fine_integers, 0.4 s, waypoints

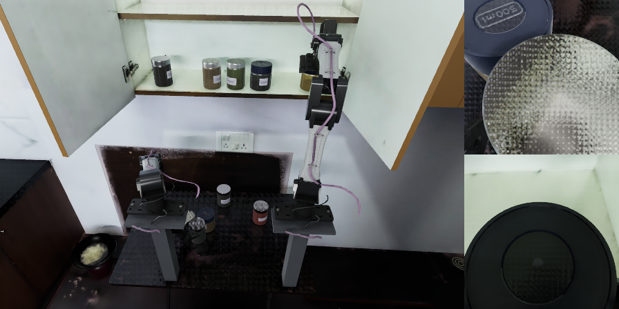R 450 -326 791, 80 -5 -60, -6 -100 0, 86. L 190 191 82, 44 -66 -61, -83 -55 0, 89. Camera -650 -41 1141, 81 4 -58, 5 -100 0
44981,-32650,79101,27884,-772,13856,8577,18962,19058,8158,21975,-11782,10921,8918

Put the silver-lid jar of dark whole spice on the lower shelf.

44950,-32644,79013,27915,-795,13816,4508,18936,18581,8143,21964,-11800,10967,8960
